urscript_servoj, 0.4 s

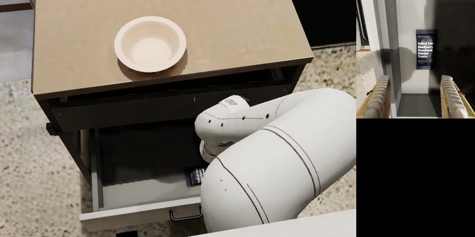R joints 26 32 -1 113 -1 34 -62, 522 -124 -297, 0 -1 -100, 100 0 0, 84. Camera 152 39 690, 48 -8 -88, -16 -99 0
servoj([0.4464, 0.5661, -0.0204, 1.9675, -0.0121, 0.6005, -1.0871])
rq_move(122)

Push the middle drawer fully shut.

servoj([0.4243, 0.3599, 0.0871, 2.3227, -0.1125, 0.4524, -0.9269])
